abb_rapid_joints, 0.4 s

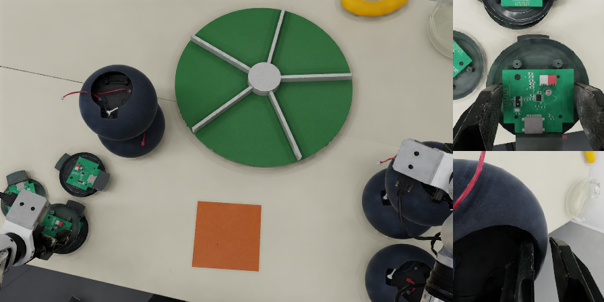R joints -76 -64 30 38 -23 3 72, 416 -312 226, 63 -6 -77, 77 -7 64, 12. L joints 15 62 39 -29 -43 82 -31, 190 313 72, 46 -8 -89, -17 -99 1, 56. Camera 140 -23 842, 32 7 -95, 21 -98 0
T_ROB_R: MoveAbsJ [-76.1,-63.7,30.4,38.1,-22.7,3.2,72.2], vmax, fine, tool0;
T_ROB_R: g_MoveTo 11.5;
T_ROB_L: MoveAbsJ [15.5,62.1,38.6,-28.5,-43.4,82.2,-30.9], vmax, fine, tool0;
T_ROB_L: g_MoveTo 55.7;

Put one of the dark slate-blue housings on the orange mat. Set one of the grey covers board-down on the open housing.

T_ROB_R: MoveAbsJ [-68.8,-62.8,30.1,5.2,-19.6,18.6,82.4], vmax, fine, tool0;
T_ROB_R: g_MoveTo 0.0;
T_ROB_L: MoveAbsJ [17.8,58.4,39.4,-28.1,-43.0,70.9,-35.9], vmax, fine, tool0;
T_ROB_L: g_MoveTo 39.5;
